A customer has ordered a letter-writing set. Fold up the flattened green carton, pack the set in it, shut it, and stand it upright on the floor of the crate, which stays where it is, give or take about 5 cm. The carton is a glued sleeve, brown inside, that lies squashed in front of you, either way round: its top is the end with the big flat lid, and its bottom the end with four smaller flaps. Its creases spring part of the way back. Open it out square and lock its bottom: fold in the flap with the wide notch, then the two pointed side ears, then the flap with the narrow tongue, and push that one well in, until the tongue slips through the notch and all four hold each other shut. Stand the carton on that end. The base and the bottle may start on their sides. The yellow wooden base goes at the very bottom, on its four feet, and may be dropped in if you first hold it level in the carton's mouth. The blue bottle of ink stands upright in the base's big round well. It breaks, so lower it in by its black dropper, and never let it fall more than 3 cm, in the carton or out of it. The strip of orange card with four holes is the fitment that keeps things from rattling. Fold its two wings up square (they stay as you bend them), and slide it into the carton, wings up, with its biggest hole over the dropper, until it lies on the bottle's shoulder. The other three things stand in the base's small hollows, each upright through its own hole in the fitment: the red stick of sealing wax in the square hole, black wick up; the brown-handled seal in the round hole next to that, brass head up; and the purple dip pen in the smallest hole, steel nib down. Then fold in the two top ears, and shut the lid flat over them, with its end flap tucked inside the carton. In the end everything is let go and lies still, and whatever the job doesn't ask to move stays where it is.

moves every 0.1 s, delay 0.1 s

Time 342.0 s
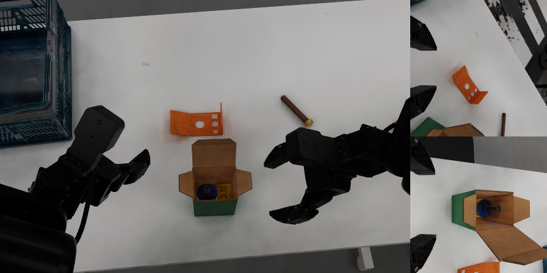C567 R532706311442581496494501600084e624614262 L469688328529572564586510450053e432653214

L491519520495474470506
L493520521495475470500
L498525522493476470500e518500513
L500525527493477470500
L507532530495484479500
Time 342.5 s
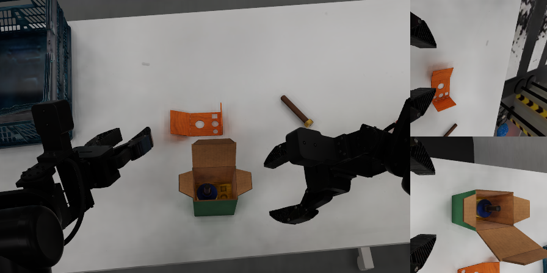C567 R532706311442581496494501600084e624614262 L470698338537561570589456491059e455657216

L515538530497491489500
L526530524498498496500
L526524518
L515510510
L505503502
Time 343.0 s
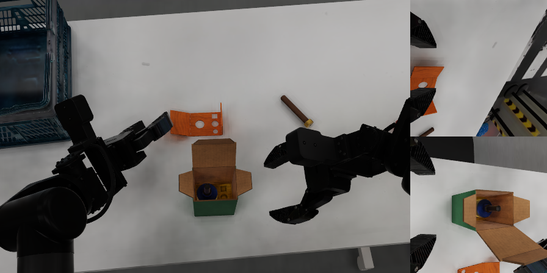C567 R532706311442581496494501600084e624614262 L478712350537558572582443504059e454656224

L499499502
L499499502
L499499502
L499498502
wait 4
L503509506500499500479
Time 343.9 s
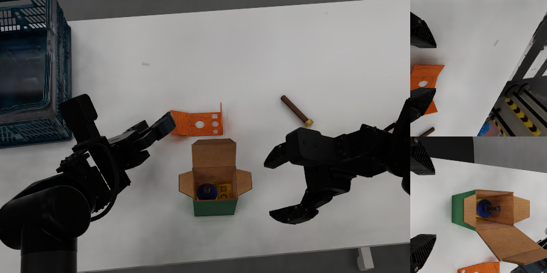C567 R532706311442581496494501600084e624614262 L479712350538559572582443504059e454655225

L507518512500499500479
L510522511500499500472
L509519511500499500482e492496514
L508514509499500499489e490495514
L505511507
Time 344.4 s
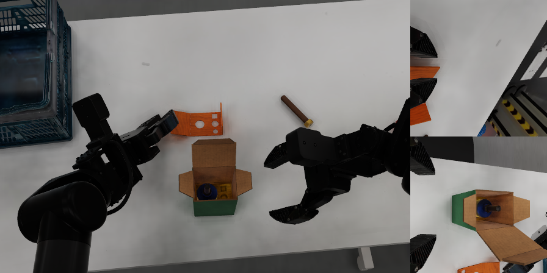C567 R532706311442581496494501600084e624614262 L482720356536558573582442505029e453654230

L506505504
L508502501
L510500501e491499502
L511500501e488498503
L506502499
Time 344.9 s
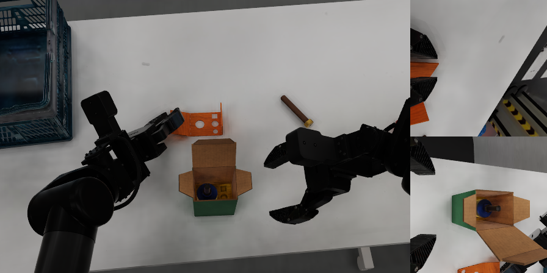C567 R532706311442581496494501600084e624614262 L485721358536558573581442506027e451653233

L505501499
hold
hold
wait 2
L497503500500500500474
L494504499500500500474
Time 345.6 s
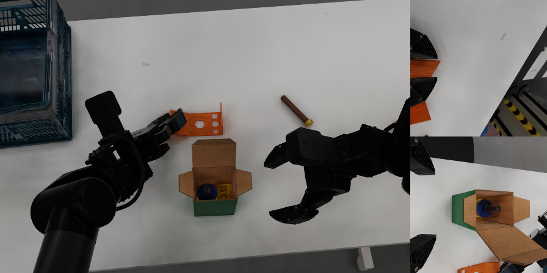C567 R532706311442581496494501600084e624614262 L486722358536558573582443505022e449653234

L495503499500500500483
L496504498499500501494e486498501
L499502498499500501494e484497501
L501500497499501503495
L504498497499500502495
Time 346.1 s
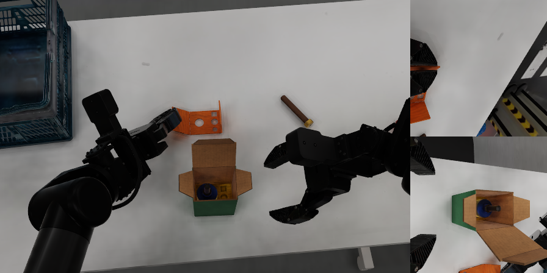C567 R532706311442581496494501600084e624614262 L486720359537557573581442505005e445652235

L504496497
L503498496499503504500e487497502
L502498497499506507500e482494507
L500498498500510513500
L501497498500511516500
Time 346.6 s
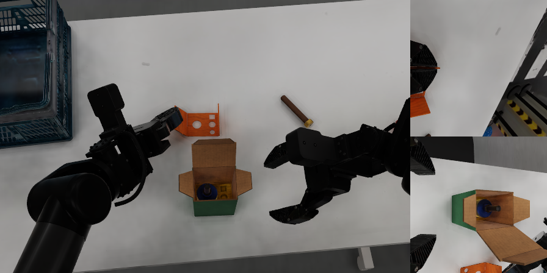C567 R532706311442581496494501600084e624614262 L487718358536560572585447502001e442651236

L500497497500511516499
L500498497501512516499
L500498497502512516499
L501498496502511516499
L501499495503511516499e487491508
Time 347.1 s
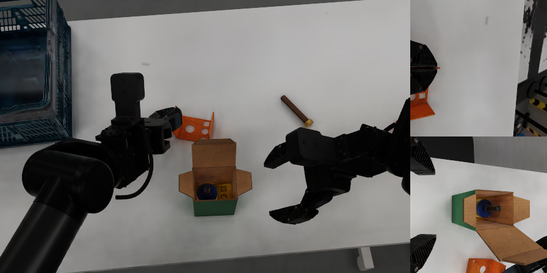C567 R532706311442581496494501600084e624614262 L486717357530569566595476482001e436647241

L501499495504512516499e486491508
L500500495505512516499
L501500494505512515499
L502500495502507508499
L502500497500502502499
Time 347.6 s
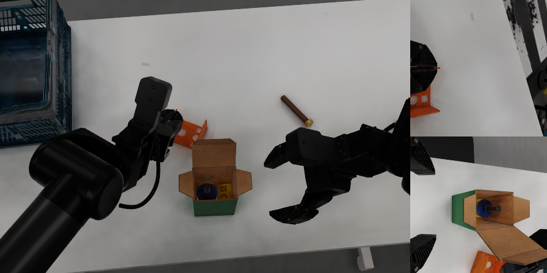C567 R532706311442581496494501600084e624614262 L486717355524570567593504463002e431644244

hold
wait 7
L491491496
L482481493500499500499
L473471491500497500499
L474466488500496500499
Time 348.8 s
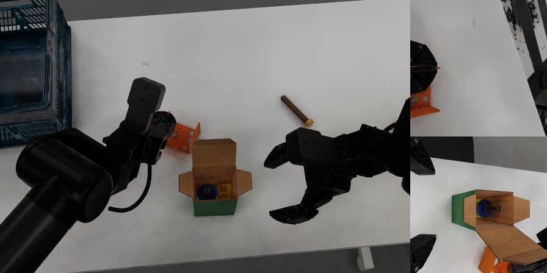C567 R532706311442581496494501600084e624614262 L481712352523571566593504463002e426643241

L473461483501495500499
L474458480501495500499
L477458475500494500499
L479457473501492500499
L486459468501491500499
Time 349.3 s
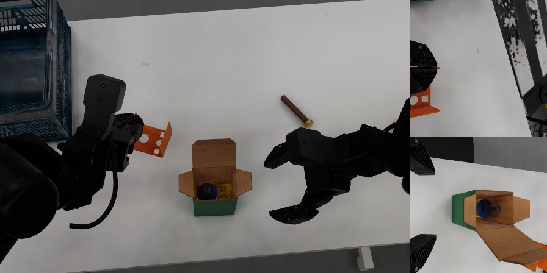C567 R532706311442581496494501600084e624614262 L467693341515572567596505473002e415641231

L491461464501490500499
L504465461501489499499e520520472
L513469460501488499499e532525474
L524481467501490499499
L526490476502491499499
